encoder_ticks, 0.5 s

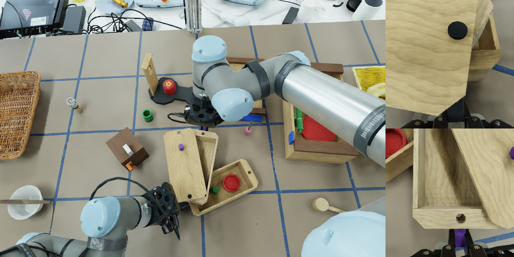R joints 110 -62 93 -113 -85 -148, 509 -20 86, -17 4 -99, 22 98 0, 13. L joints -101 -98 -157 -1 67 57, 270 79 21, 15 -43 -89, -95 -33 0, 18. Camera 174 -3 817, 41 3 -91, -3 -100 -4
3299,1338,3102,763,1080,362,13,901,935,266,2036,2805,2699,18

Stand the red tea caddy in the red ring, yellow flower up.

3299,1325,3073,807,1080,362,63,901,935,266,2037,2805,2699,0
